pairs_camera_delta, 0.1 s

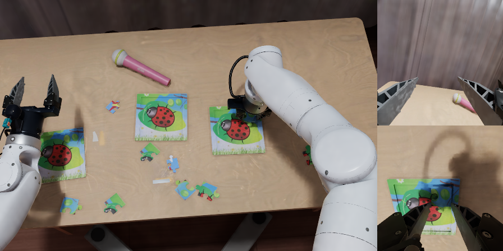R 173 -21 1160, -1 42 91, 100 -2 2, 39. L -369 -111 1011, 5 -93 36, 96 -5 -26, 83. Camera 1091, 0 -37 -93

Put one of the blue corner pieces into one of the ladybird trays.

R: position x=+1 y=-1 z=+0 rotation rx=+0.2 ry=+0.4 rz=-0.5 grip=-3
